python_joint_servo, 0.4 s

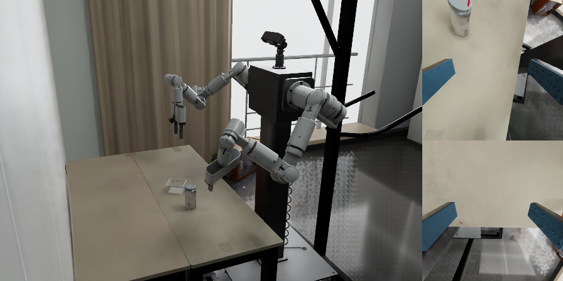R joints -49 57 78 -102 47 132 20, 409 -413 185, 2 1 -100, 4 -100 -1, 94. L joints -124 -75 110 -98 -67 109 23, 415 266 189, -14 -59 -80, -90 -27 35, 94. Camera 946 1615 908, -32 -88 -34, -94 34 0
right.servo_j([-0.852, 1.000, 1.370, -1.779, 0.820, 2.299, 0.357])
right.gripper.move(0.094)
left.servo_j([-2.167, -1.305, 1.925, -1.704, -1.168, 1.902, 0.408])
left.gripper.move(0.094)

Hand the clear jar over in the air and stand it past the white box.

left.servo_j([-1.965, -1.397, 1.764, -1.629, -1.205, 1.646, 0.822])
